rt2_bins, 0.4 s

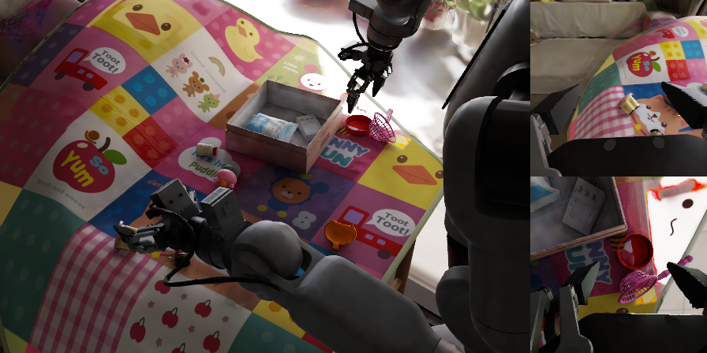R 417 -383 82, 18 -3 -98, -19 -98 0, 86. L 537 222 181, 95 -12 -28, -12 -99 1, 98. Camera -70 773 959, 41 -63 -66, -84 -54 0

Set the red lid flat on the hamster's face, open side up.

0 132 123 99 128 129 165 30 128 128 128 128 128 128 0
